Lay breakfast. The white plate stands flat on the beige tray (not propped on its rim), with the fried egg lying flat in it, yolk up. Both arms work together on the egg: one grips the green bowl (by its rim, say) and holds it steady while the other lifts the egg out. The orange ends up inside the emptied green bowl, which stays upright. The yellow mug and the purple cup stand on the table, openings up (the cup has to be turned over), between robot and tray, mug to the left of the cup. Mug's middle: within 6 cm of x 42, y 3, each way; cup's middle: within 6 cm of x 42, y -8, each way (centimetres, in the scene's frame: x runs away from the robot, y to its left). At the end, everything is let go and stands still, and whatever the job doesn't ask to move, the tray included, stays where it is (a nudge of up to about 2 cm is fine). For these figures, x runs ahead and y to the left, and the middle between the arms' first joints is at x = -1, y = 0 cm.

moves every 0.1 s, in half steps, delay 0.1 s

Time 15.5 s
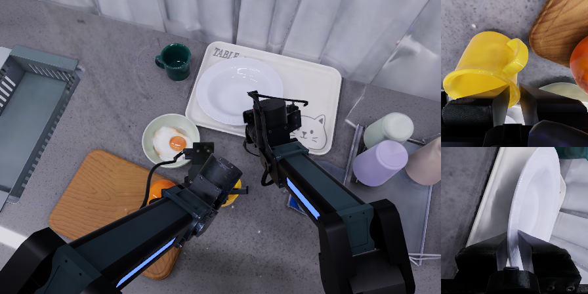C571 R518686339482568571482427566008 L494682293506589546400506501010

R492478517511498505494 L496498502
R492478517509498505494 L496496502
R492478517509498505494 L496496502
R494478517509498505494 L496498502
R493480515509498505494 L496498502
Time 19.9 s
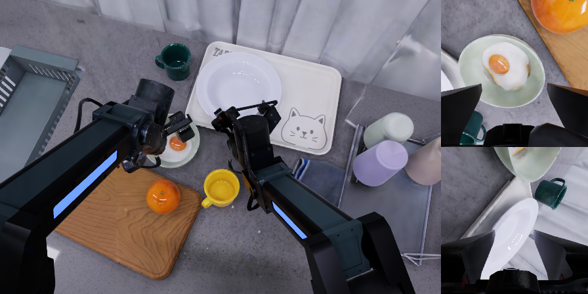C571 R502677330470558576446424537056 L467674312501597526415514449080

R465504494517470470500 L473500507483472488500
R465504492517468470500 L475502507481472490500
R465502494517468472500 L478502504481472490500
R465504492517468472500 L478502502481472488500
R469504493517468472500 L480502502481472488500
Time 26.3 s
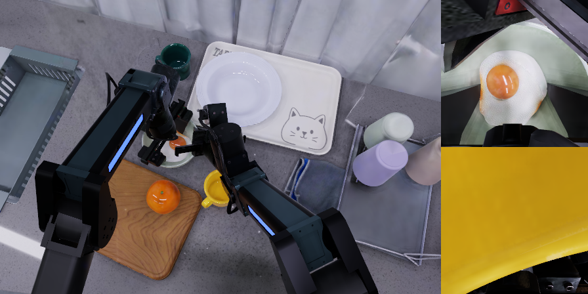C571 R484684327453554570412463470007 L471694319508599494453499412080

L500510496
L500510496
L498510496
L498510496
L500508496
L500508496
L498508496
L500508498
L500506498
L500506496
L500506496
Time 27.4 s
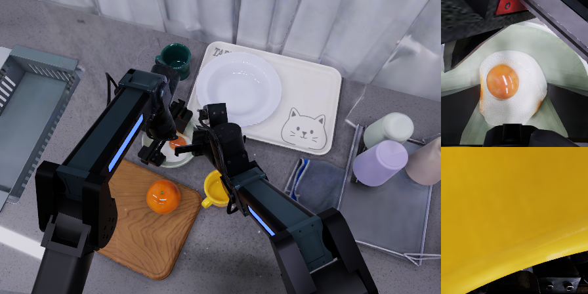C571 R484684327453554570412463470007 L471694319508599494453499412080

L500506498
L500508496
L500506496
L500506498
L500506498498500500476
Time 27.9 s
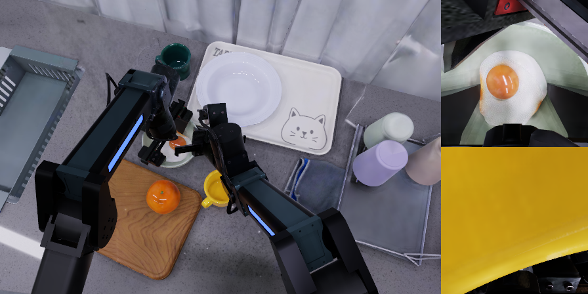C571 R484684327453554570412463470007 L471695319508599494453499412080

L500506498498500500476
L498502498500500500486
L500502500500500500487
L500502500500500500487
L498498500
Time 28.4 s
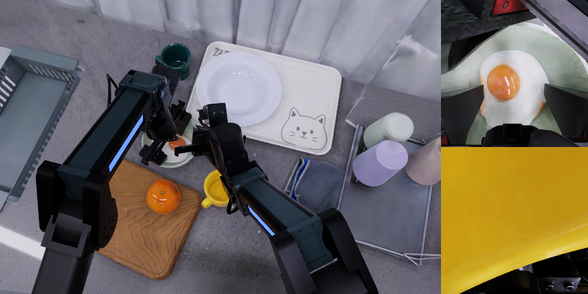C571 R484684327453554569412462470007 L471695319508599494453498412070

L500494500
L500490500
L500484500
L500476500
L500468500
L498456500
L498446504
L495434511507500493490
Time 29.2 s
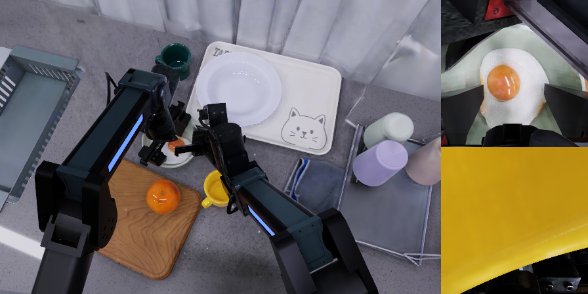C571 R484684327453554569412462470007 L470693318508599492453496412070

L489428513511500489490
L486420518514500484490
L486416520516500484490
L495440515513502489490
L503464512507502493490
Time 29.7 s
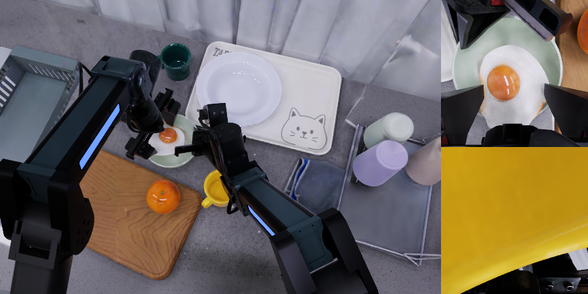C571 R484684327453554569412462470007 L467680319515599498454505411070

L507482505504502496490
L506482503
L507482505
L507480505
L504482504
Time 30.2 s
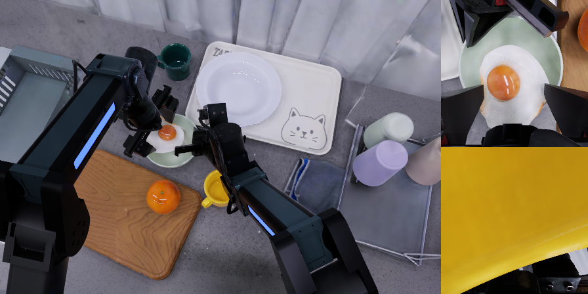C571 R484684327453554570412462470007 L467679320516599499454507412070

L502486504
L500494502
hold
hold
hold
R500500500500500500524
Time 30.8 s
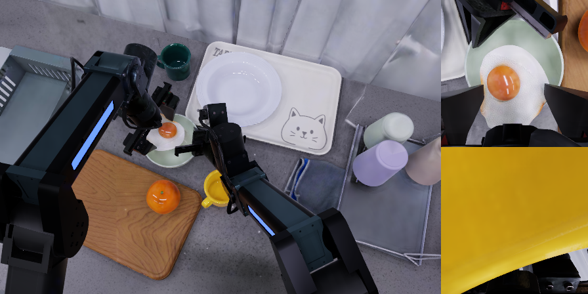C571 R484684327453554570412462470007 L468677320517599500453508412070

R500500500500500500524
R502500500500500500515
R502498500
R523480488498502498500 L502498502
R542460478 L502498504502502502490
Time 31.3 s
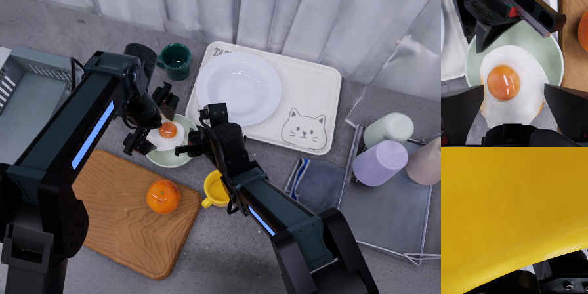C571 R485684327454555569412462471030 L468677320517599500453508412070

R541456484 L504498504
R549466483502508496500 L520492514513512505490
R560480474499512492500 L535482527523520508490
R546484479499510492500 L533482529521518508490
R551480485501512492500 L537482532523522510490
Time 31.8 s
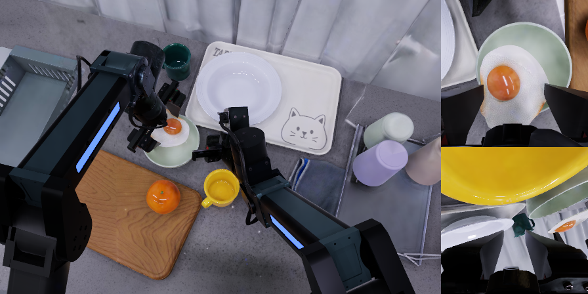C571 R497676321459557571409465477030 L472675323516599506446514417070

R562480478499514490500 L538486536527524513490
R543486486499510494500 L525492528521516510490
R541484488499510494500 L531490529523518508490
R548486479499512492500 L538488536527524511490
R558482478499514490500 L547490545533528513490
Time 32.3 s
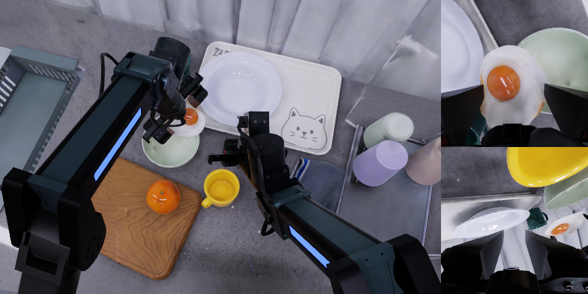C571 R508673317469560574406470485030 L480672329512597521433523430070

R558482482499514490500 L553492547535530512490
R554486480497512492500 L553498547535530512490
R550488479497512492500 L549502545536528514490
R548490479497512492500 L545508546534528515490
R546488481497510492500 L547512543533528513490
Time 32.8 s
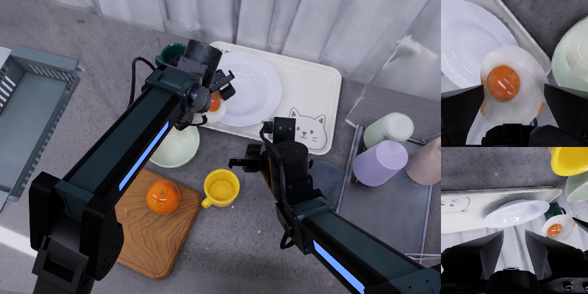C571 R521669312481562576403475496030 L493670338512590543416532456070

R546486481497510492500 L549514545533528513490
R548486481497512492500 L551514547533528513490
R550488479497512492500 L551520547535528512490
R550488479497512492500 L551522545535526510490
R535492484497508494500 L534512533525518507490
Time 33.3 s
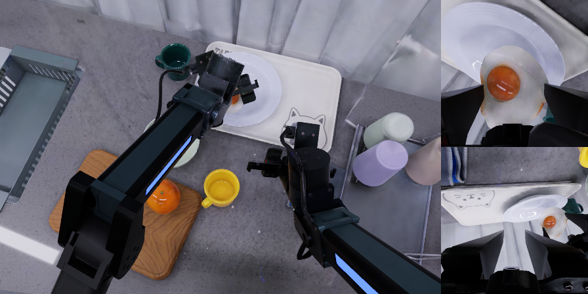C571 R533665308491563577402480505030 L505675346517579559406532484070

R523494490499506494500 L521512524517510504490
R521496488497504494500 L515512525514506503490
R523494490498504496500 L512522523510504503490
R521494492498504496500 L510528517506502501490
R515498492 L507524513
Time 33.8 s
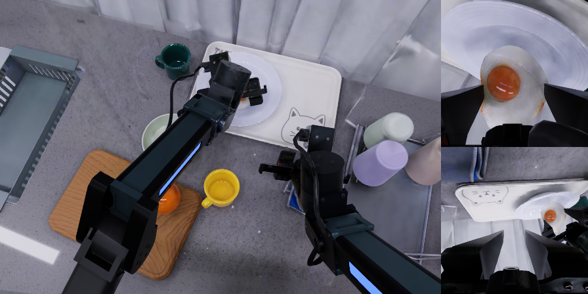C571 R539663306497564577402483510030 L510680351520573566405530495070

R511498491498502496500 L505520510
R511498493 L505518510
R509498493500504498500 L505516510502502502490
R509498493 L505516508
R508496495 L505518506
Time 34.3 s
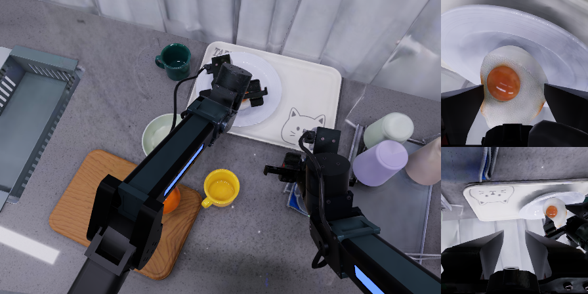C571 R541663305499565576402485512030 L511684353520572566405530496070

R508494499 L505516506
R504496500 L504510504
L502506502
R500496498
R500496498 L504502502
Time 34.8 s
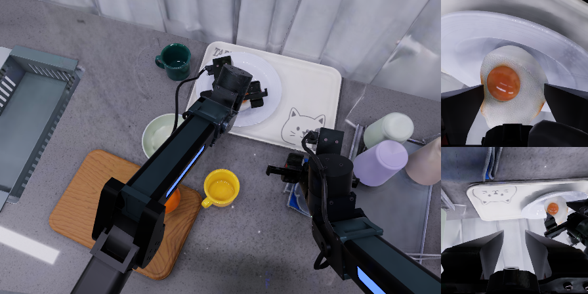C571 R543663304500564576402485513030 L511686353520573566404529496070

L504500502
L502500504
hold
hold
hold
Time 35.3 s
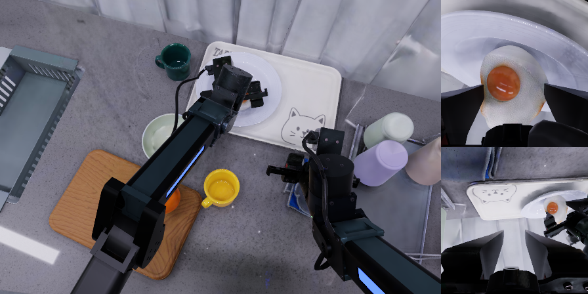C571 R543662304500564577402485513030 L511686354520572566404529497070

hold
hold
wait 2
R500502500500500498540 L500500500502500500515
R500500500500500498540 L500500498502500500515
R504500498500502498540 L499492494500500500511
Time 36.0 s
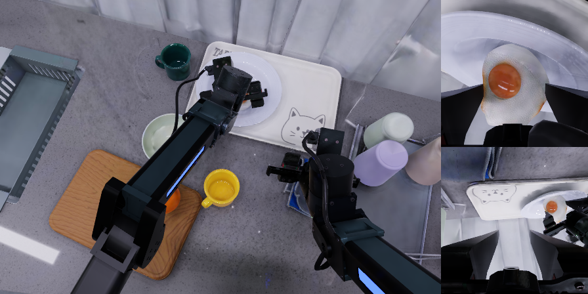C571 R543662304500564577402485512054 L511687354520572566404529497078

R510498497500504498521 L499480494
R525492491500506496509 L494460479502502500500
R539488486500506496500 L486448461500504502500
R533490489500506496500 L489448469
R529494491500506496500 L485452467502510502500
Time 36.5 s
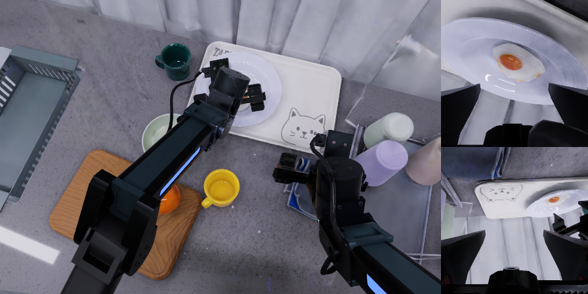C571 R547661302503565576402487515084 L509680349519573566404528498084

R525494489 L471466453497516506500
R531492489500506496500 L468462443495522509500
R519494494 L476468466498516504500
R519494492498504498500 L476474464498518504500
R525494489498504496500 L470482445497522508500
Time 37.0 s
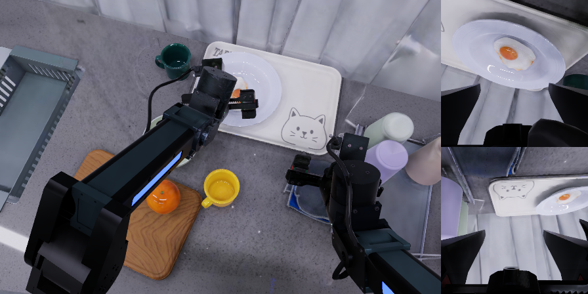C571 R553659300507565576402489519084 L503670339523575562403523508084

R531492489500506496500 L463474437495524511500
R521496494 L478476464498516504500
R519494494500504496500 L476484460498518504500
R525492489500506496500 L466494441495524509500
R533490489500508496500 L459488432495526511500
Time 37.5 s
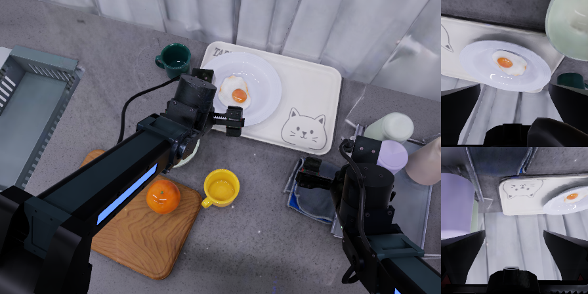C571 R558658298511565575403491522084 L496666327527578556404517522084

R523494492500506496500 L475488456497518506500
R523496494500506496500 L477496454497520506500
R529496491500508496500 L468504439495524507500
R537494490499510494500 L459502430493526509500
R525496493500506496500 L473498454497518506500
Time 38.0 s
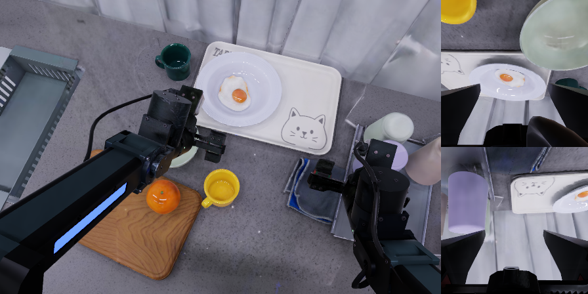C571 R564656296516565574404493527084 L487665315529582549408511537084

R526498495498506496500 L477504452497520506500
R532500495497508494500 L467512437495524507500
R540498496499512492500 L459512430493528509500
R530496499501508494500 L473506451496520504500
R530500499502506496500 L477510450496520504500
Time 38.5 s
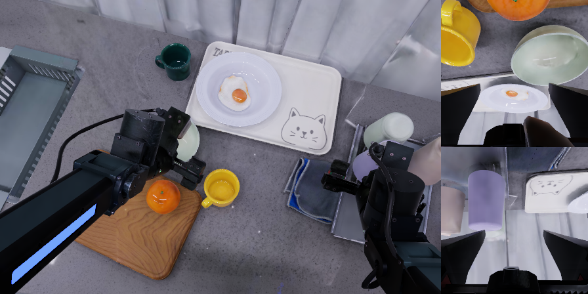C571 R572656294523565572406498533084 L479666303531585542414506551084

R536502500 L470516439495524507500
R540504502500504498500 L463518433495526509500
R528506503 L475512448496520504500
R521506506 L481514456496516502500
R521506508 L484514457496516502500
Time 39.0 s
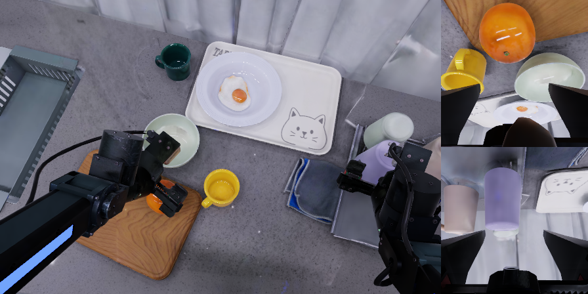C571 R579657294527565571407499536084 L472669292531588535423501563084

R521506508502500498500 L484514461496514502500
R519504506 L489510467496512500500
R513504507 L491508471496510500500
R511502507 L493506473498508498500
R509502507 L495506474498508498500
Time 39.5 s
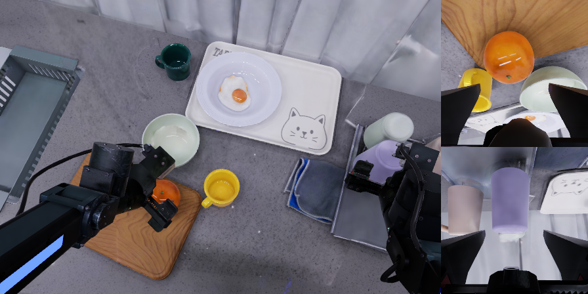C571 R584659294528565570407500536084 L468672286530590531428500570084

R509500507 L496504476498506498500
R511502505 L496504478498506498500
R509502505 L496504478498506498500
R507502505 L498504482498506496500
R503500506 L503500486
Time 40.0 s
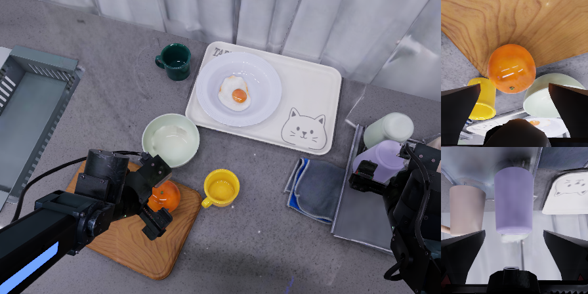C571 R586660294528565570407500536084 L466673283529591529431499573084

R501498506 L505498489
R501498506 L505500489
R500498504 L505500489
L505500489
L503498492
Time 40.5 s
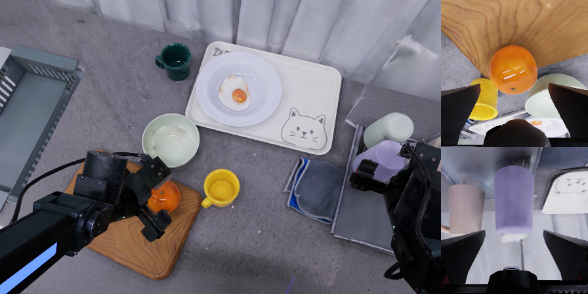C571 R586660295527565571407500536084 L466674282531591529432500573084

L502498496
hold
hold
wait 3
R503508510 L502510502
R506516517 L505520506
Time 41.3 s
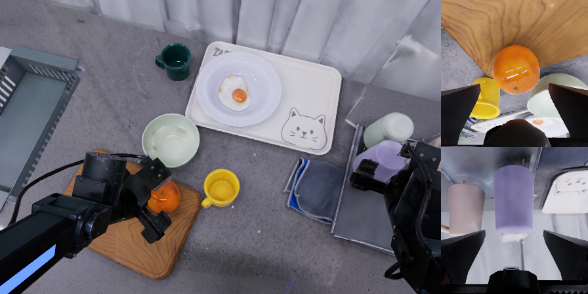C571 R586660295527565571407500536084 L466673281532591528432501574084

R511524527 L511532511
R513526531 L514534515
R511522527502502500500 L514530517
R508518521 L510522517
R506514517 L508518515
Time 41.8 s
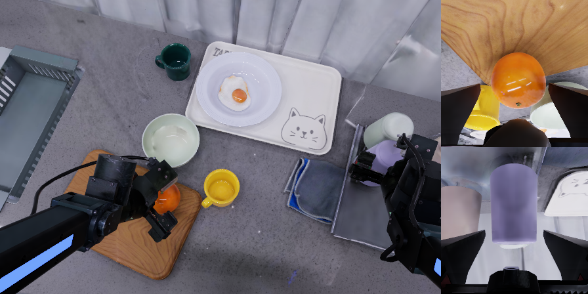C571 R589665301527565571407500536084 L468681282532591527433502574084

R508512515 L505516514
R505510512 L505514512
R505510512 L503512510
R505510510 L503512510
R505510510 L503512510
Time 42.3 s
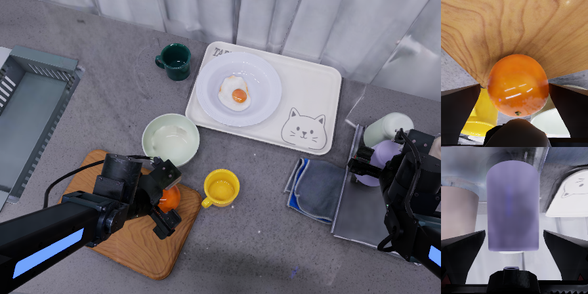C571 R590668305528564571407500537084 L470684284532591527433502574084

R503508508 L503510508
R500504504 L501504508
L501500506
L498500504
L498502504
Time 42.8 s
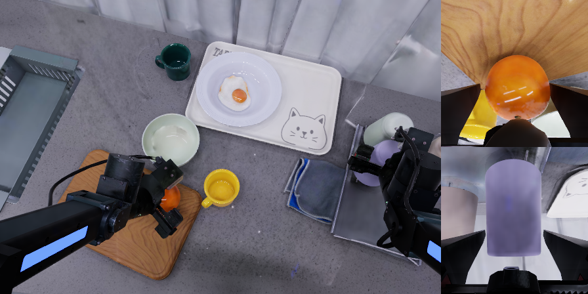C571 R590669306528564571407500537084 L470686285533590528433502574084

L498502504
hold
hold
hold
hold
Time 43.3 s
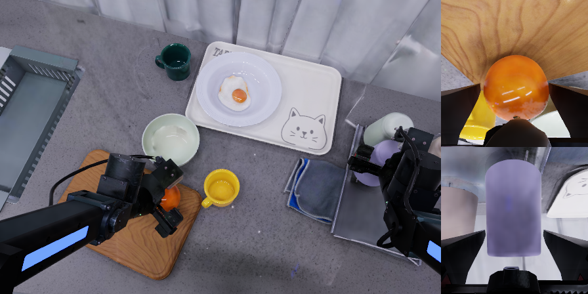C571 R590669306528564571407500537084 L470686285532591528432501574084

hold
R500502498500500500460 L500500500500500500460
R500502498500500500460 L500500500500500500460
R498500500500500500460 L500500500500500500460
R498500500500500500460 L500500500500500500460
R498500500500500500460 L500500500500500500460
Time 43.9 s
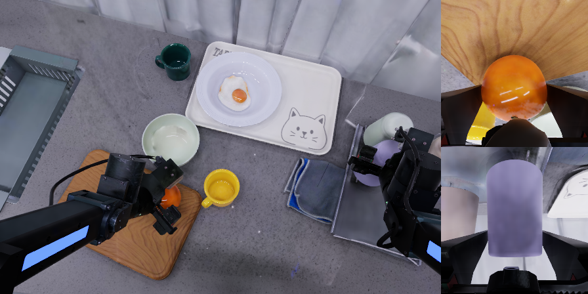C571 R591669306529564571407500537073 L470686285532591528432501574070

L500500500500500500460
R498488498 L500482498
R498474496 L500466498
R497432492 L502442518500500502490
R495390492 L504428536500502504490
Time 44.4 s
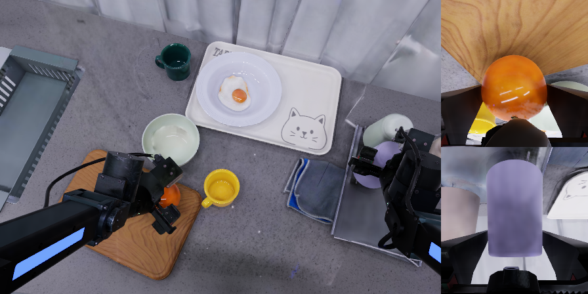C571 R590668305528566570407500537073 L470682286531591529432500574070

R498382496 L502444540
R499406494 L498470534500504502490
R501420492 L495486531498504504490
R501442494 L498492522
R497440494500500502490 L501494528500504502490
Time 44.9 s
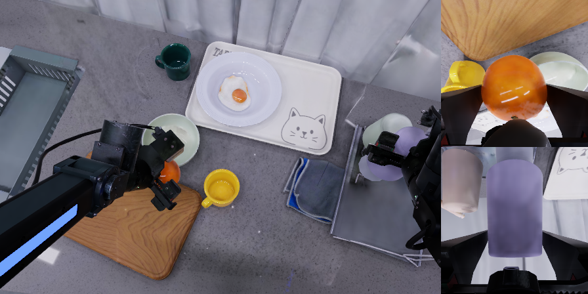C571 R589646304528565571407500536073 L471672296530591530433498575070

R493430493500500504490 L500496538500504502490
R493430495 L500496536
R476462500501500510490 L500498538502504502490
R458492502498498516490 L501502544500506504490
R439506508497496526490 L502510560502506504490
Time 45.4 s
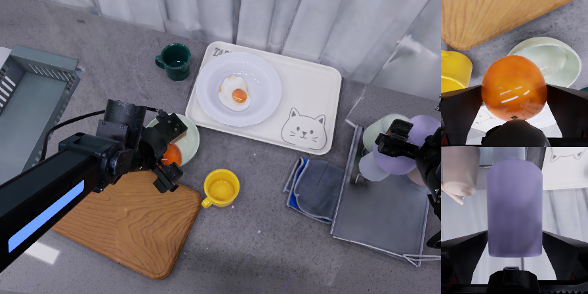C571 R586635303524566571407496536073 L472671305530591530435496576070

R431510515499498532490 L501516566502506504490
R443512514501498530490 L499516552500504504490
R447510511499498530490 L497532532
R453506513501498532490 L500546518
R463504510500498524490 L499540510
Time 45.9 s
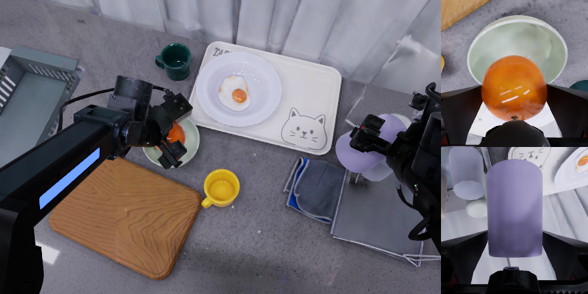C571 R571638306506571570409475533073 L472676317529591531437494578070

R469502509500498524490 L499530510
R473498509500498524490 L499524512
R473500509500498524490 L499528510
R479500506500498518490 L497522506
R484498506502500516490 L499516506
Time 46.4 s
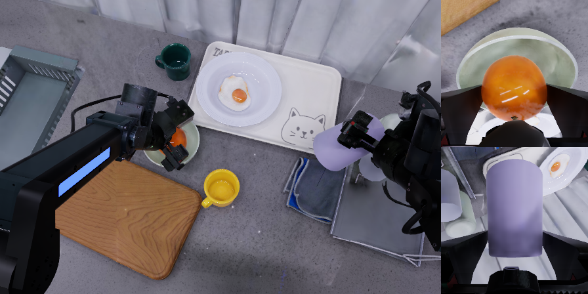C571 R563640307491572569414459531073 L472684318528591530437494578070

R487494507502500518490 L499514506
R487494507502498518490 L498516504
R487496507502498518490 L498516504
R487494507504498516490 L498516502
R493492507503500512490 L498510502
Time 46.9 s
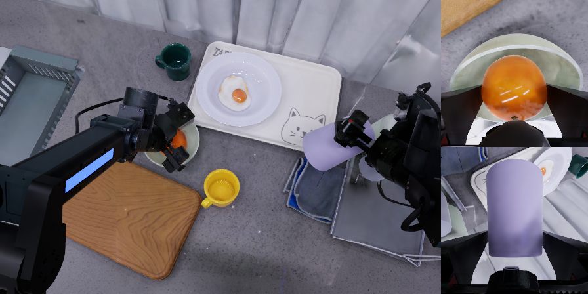C571 R559642307480570568420448530073 L472688319528591530437494578070

R499492506503500506490 L498504502
R502494504
R504494504
R505492506
R505492506
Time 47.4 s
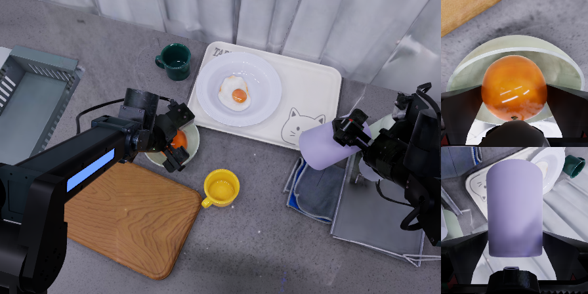C571 R558642308477569568422445530073 L472688319528591530437494578070

R502494504
hold
hold
R494500503501500506490 L500486498502502500515
R486502503501498510490 L500470498502502500515
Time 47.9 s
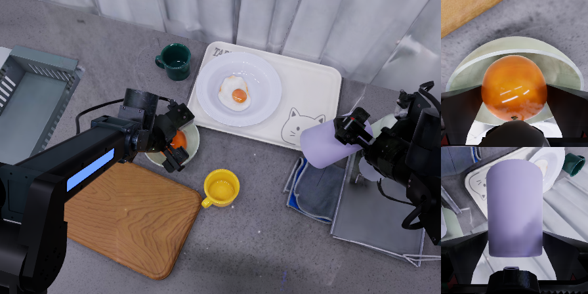C571 R558641308477569569422444530073 L472689319528591530438493578071

R480504504500498516490 L506442495504502496512
R476506504498498520490 L511426489505504489500
R476508502498496520490 L514428484503506488500
R476506504498496522490 L532442477506510481500
R476506504500496522490 L549452467507512475500
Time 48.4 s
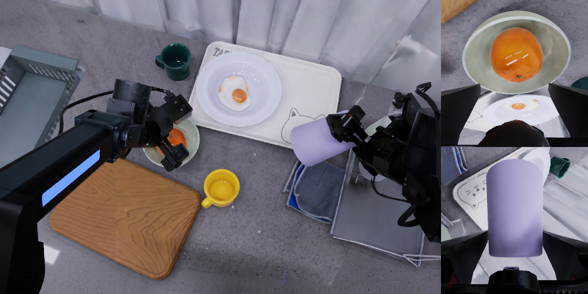C571 R554642309467565568430434529073 L474675318535588533439494579084

R478504504500496520490 L553460470509512475500
R480504502500496520490 L560454476511512473500
R478506502498496522490 L562450474513512471500
R480506502498498520490 L556454476511512473500
R480506502498496520490 L556452476513512473500
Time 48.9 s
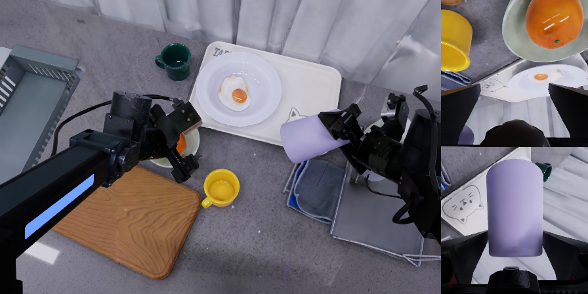C571 R549642310455559567442424528073 L486666311554576535447499585084

R480506502498496522490 L557450472513512471500
R482506500498496520490 L552454477511512473500
R482504500498496520490 L552452479513512473500
R482504502498496522490 L555452472513512473500
R484504502498496520490 L554452474511510475500
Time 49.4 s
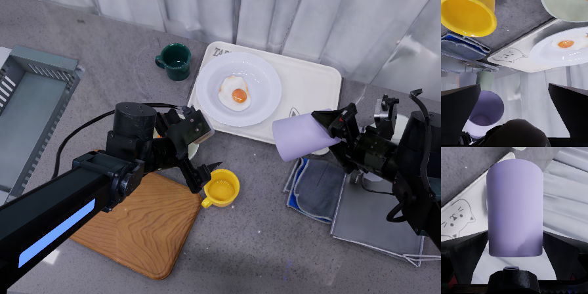C571 R545643311445551566454415527073 L497656304571560536454501589084

R484504500498496520490 L556448474511512473500
R482504500498496522490 L557446472513512471500
R484504500500496520490 L552450475511512473500
R482504500498496524490 L550452475515512470500
R482502502499494526490 L548454475517514466500
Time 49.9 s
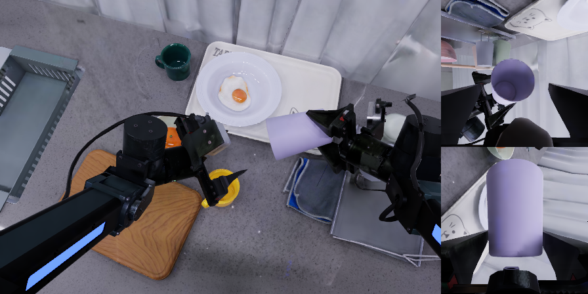C571 R542644312436542564468409527073 L510646298585540534463500593084

R486502499498496520490 L533466485511510475500
R486502499498496520490 L525476491511512473500
R484502500499496526490 L526482495513514469500
R480504500499494534490 L532488497509512475500
R478502500498492536490 L532484501507506487500
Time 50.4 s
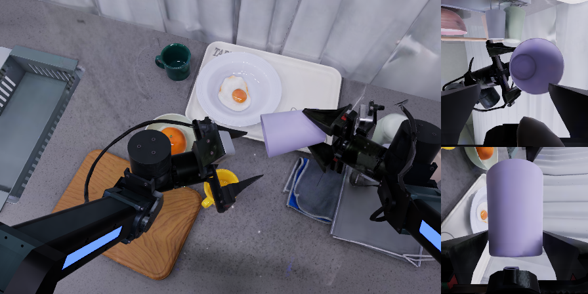C571 R538644313427529563486405527073 L517642295595517528472498596084

R484498500499494526490 L524486504503502494500
R486496497499494526490 L521494504
R486498497501494526490 L517500506
R486502497499494526490 L517498506
R488498497498496518490 L513500505
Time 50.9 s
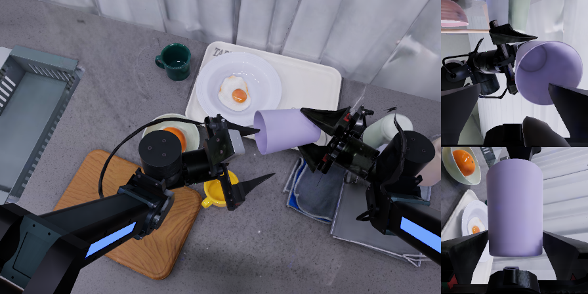C571 R535645313421511560507404527073 L522640296596512525475497597084

R488496497498496518490 L513502505
R486498499500494524490 L513502507
R486502499499494528490 L515502509
R490500497498496518490 L511502505
R494494497499498508490 L504502502
